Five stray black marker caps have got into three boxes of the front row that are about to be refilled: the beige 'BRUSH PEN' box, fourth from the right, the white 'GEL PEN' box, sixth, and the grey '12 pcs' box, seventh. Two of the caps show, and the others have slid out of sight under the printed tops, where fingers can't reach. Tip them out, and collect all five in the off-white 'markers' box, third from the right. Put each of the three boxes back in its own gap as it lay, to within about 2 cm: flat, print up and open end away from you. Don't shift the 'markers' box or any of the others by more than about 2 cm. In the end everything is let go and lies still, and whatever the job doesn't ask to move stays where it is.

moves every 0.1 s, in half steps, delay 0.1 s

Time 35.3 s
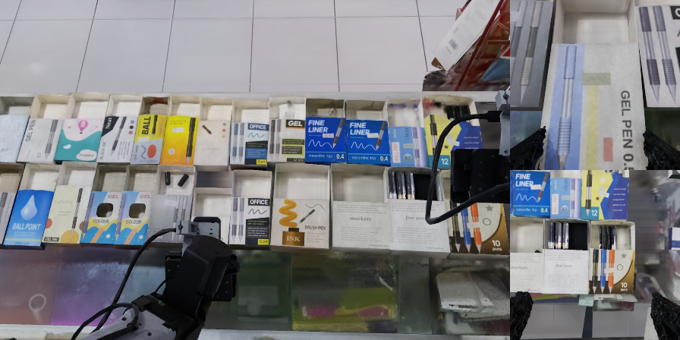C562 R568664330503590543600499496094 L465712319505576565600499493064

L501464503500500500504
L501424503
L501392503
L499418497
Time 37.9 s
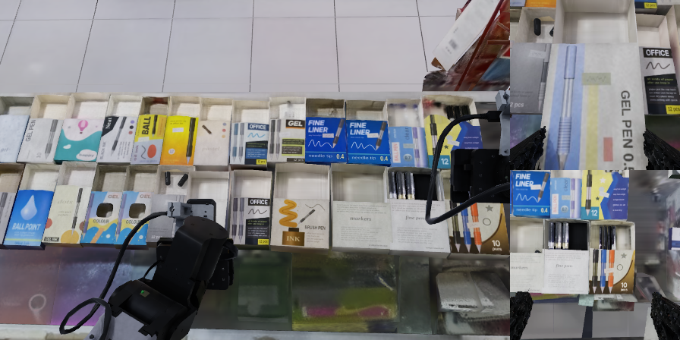C562 R568664330503590543600499496094 L467695320507576564600496494064

L576470486457490470500
L574490471449490473500
L571498468448488475500
L553508468456490481500
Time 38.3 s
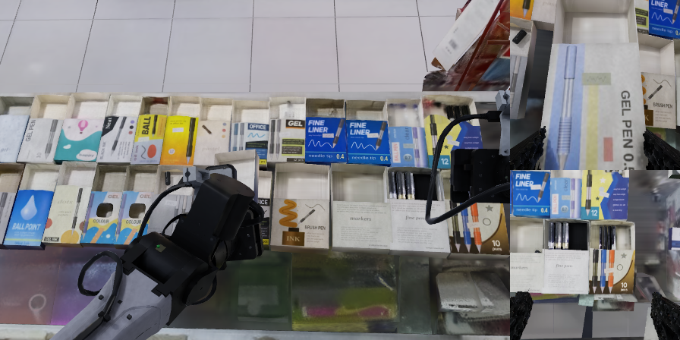C562 R568664330503590543600499496094 L480684323519582555598479499064

L556506471458490482500
L560502473456490481500
L559500480461492484500
L564498482460492481500
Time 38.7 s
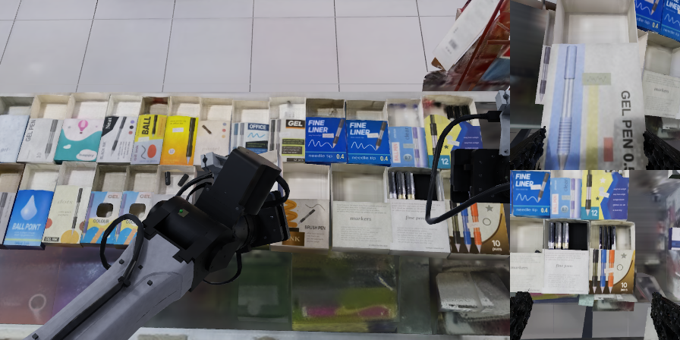C562 R568664330503590543600499496094 L490679323527586543594467507064

L565500480458492482500
L560504482461492484500
L566502483460494483500
L569500482457492479500
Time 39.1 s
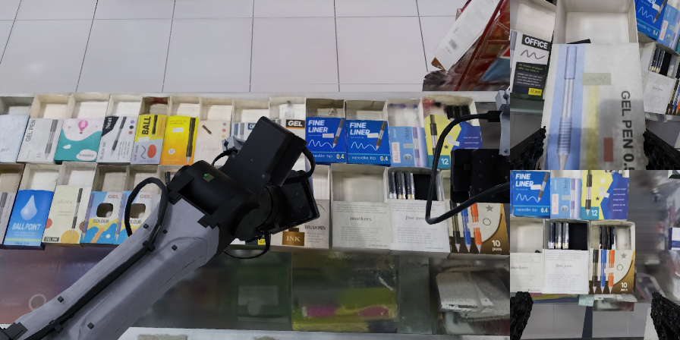C562 R568664330503590543600499496094 L501674324536587532589457516064

L561504485461494484500
L566502487460494481500
L570502487456494481500
L559506488461496484500
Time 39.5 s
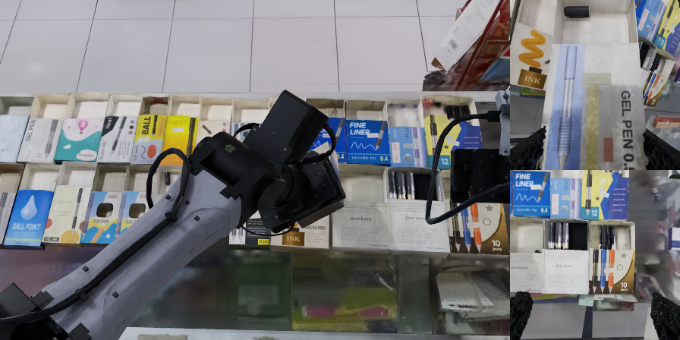C562 R568664330503590543600499496094 L511670325546586522582449526064

L561508489458496482500
L562510488452494479500
L572508499449492473500
L571514501448492470500
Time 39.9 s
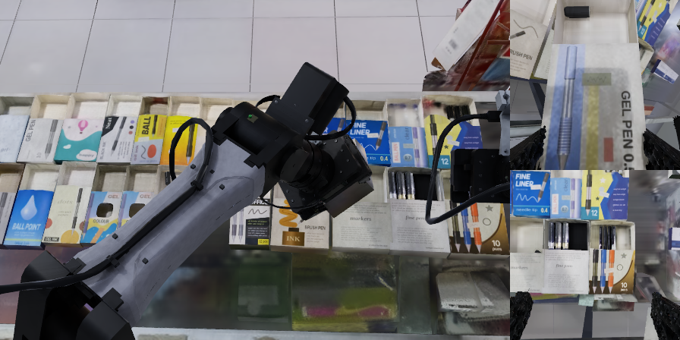C562 R568664330503590543600499496094 L522666328556582512574444536064

L559520502446492469500
L553522510447492468500
L536522522448490466500
L525522527451490463500
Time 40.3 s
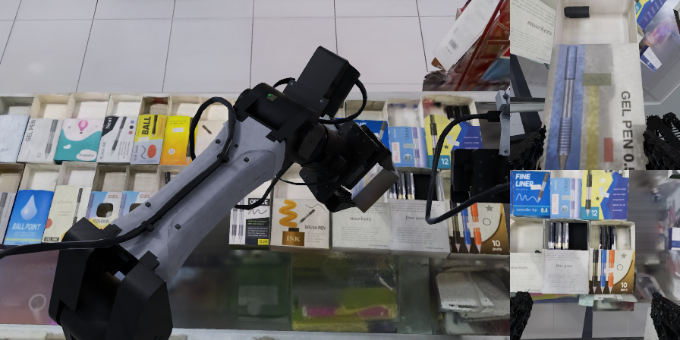C562 R568664330503590543600499496094 L530667329568574497564443552064

L508524530452492461500
L496524531453492460500
L486532529451494459500
L482540524448494460500
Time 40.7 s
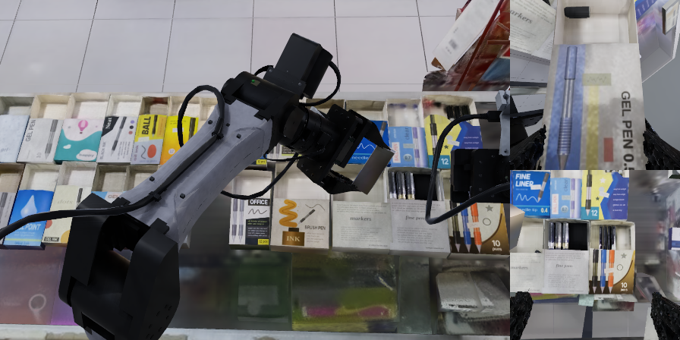C562 R568664330503590543600499496094 L530667336580559491549444567064

L479542521448496461500
L478540518448498460500
L486532506459500469500
L487530505461500470500
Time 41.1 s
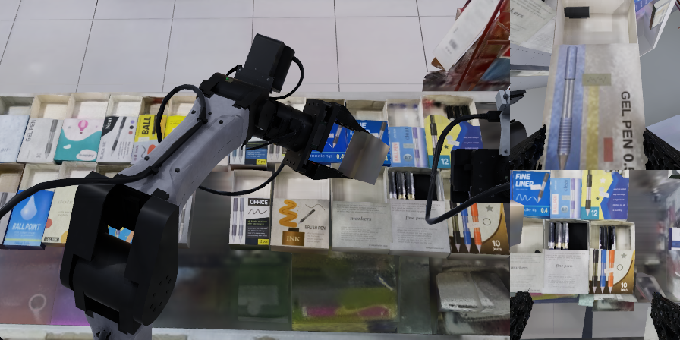C562 R568664330503590543600499496094 L526669342590542486535451579064

L488528503463500471500
L485534504462500473500
L486538502468502480500
L487538500471502482500
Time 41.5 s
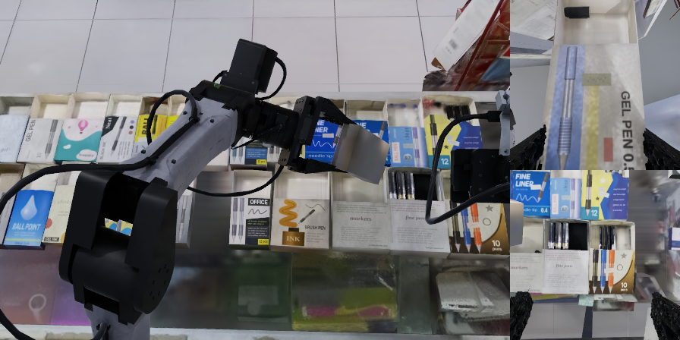C562 R568664330503590543600499496094 L524669345594529485528456586064

L490534497473502482500
L487538498470502483500
L484540501470500483500
L484542501470500483500
